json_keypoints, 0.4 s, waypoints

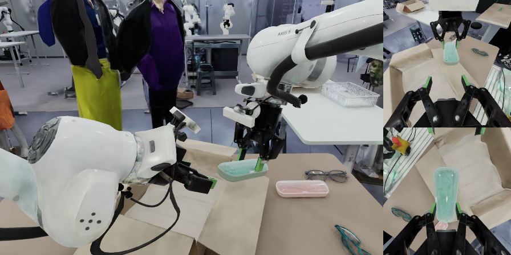R 465 -150 184, -21 23 -95, 76 65 -1, 56. L 378 -20 210, 54 -62 -57, -75 -66 0, 84. Camera -99 -18 565, 90 3 -44, 3 -100 -2
{"right": {"points": [489.9, -178.0, 298.6, 436.1, -174.9, 184.8, 494.3, -125.7, 184.1]}, "left": {"points": [312.4, 53.8, 278.7, 338.9, -54.5, 210.5, 416.7, 14.4, 210.4]}}

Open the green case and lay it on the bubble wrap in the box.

{"right": {"points": [489.8, -178.0, 298.7, 441.0, -170.7, 184.9, 489.1, -130.0, 184.3]}, "left": {"points": [310.4, 39.4, 276.4, 337.6, -70.6, 211.2, 415.7, -2.6, 211.3]}}
